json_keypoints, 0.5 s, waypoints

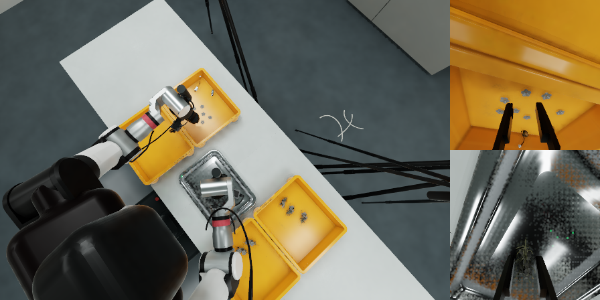R 282 -3 23, 9 -15 -98, -86 -51 0, 34. L 382 364 50, -9 -3 -100, -35 94 0, 32. Camera 301 -21 1019, 12 14 -98, 78 -63 0
{"right": {"points": [270.9, 15.2, 141.0, 304.7, 10.8, 22.8, 258.4, -16.5, 22.8]}, "left": {"points": [392.4, 367.7, 169.8, 373.1, 387.9, 50.3, 391.0, 339.5, 50.3]}}

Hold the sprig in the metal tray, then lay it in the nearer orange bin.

{"right": {"points": [282.6, -5.3, 138.7, 313.5, -4.0, 19.7, 267.0, -31.3, 19.5]}, "left": {"points": [392.5, 367.7, 169.9, 373.2, 388.2, 50.4, 391.2, 339.3, 50.4]}}
